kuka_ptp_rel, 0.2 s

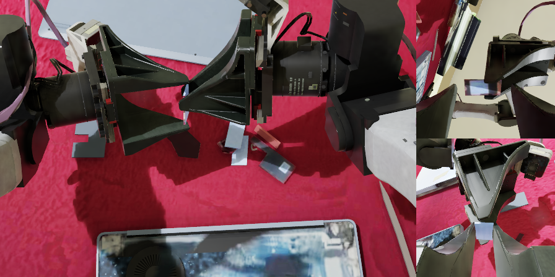R joints 13 118 74 28 -73 9, 416 45 149, 6 100 -8, 91 -9 -41, 20. L joints 2 118 65 19 74 -80, 414 62 133, 26 -95 -15, 42 -3 91, 65. Camera 158 12 702, 35 2 -94, 1 -100 -2

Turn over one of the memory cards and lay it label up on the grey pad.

R: PTP_REL {A1 -0.04, A2 -0.16, A3 0.41, A4 -1.72, A5 0.05, A6 -0.90}
R: GRIP(7.0)
L: PTP_REL {A1 -0.09, A2 0.55, A3 -0.13, A4 0.70, A5 -0.02, A6 -0.35}
L: GRIP(66.3)
